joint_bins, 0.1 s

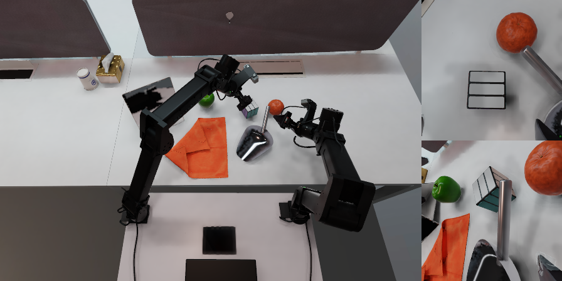R joints -18 65 34 -12 -50 17, 309 -254 130, 66 58 -48, 10 -70 -71, 87. L joints -38 130 127 -48 14 21, 421 -112 151, 27 -59 -76, -91 -42 0, 87. Camera -161 14 899, 46 1 -89, -2 -100 -2

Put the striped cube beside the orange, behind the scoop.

128 128 128 128 128 128 255 128 128 129 128 128 128 254
